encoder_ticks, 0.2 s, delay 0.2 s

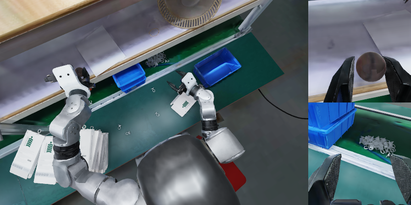R joints 2 -3 -25 -24 -5 22 45, 292 -195 108, 92 29 -26, 33 -94 9, 58. L joints -65 54 -23 -4 -87 52 37, 428 122 265, 90 -19 -38, -22 -98 -2, 32. Camera 112 7 717, 19 -11 -97, -50 -87 0
2076,2017,1759,1773,1990,2299,2565,58,1311,2662,1789,2002,1061,2641,2464,32

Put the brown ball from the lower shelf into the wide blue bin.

2087,1973,1845,1860,1888,1832,2549,58,1565,2643,1861,1614,1083,2531,2545,21
